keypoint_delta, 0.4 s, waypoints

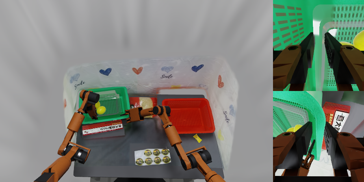R -72 1229 498, -62 77 18, 16 35 -93, 20. L -265 1279 522, 5 100 -1, -15 1 99, 16. Camera 1330, 1 87 50, 100 -2 0

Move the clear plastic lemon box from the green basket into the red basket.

R497500497502504491499497509 L502489497499501495498501505
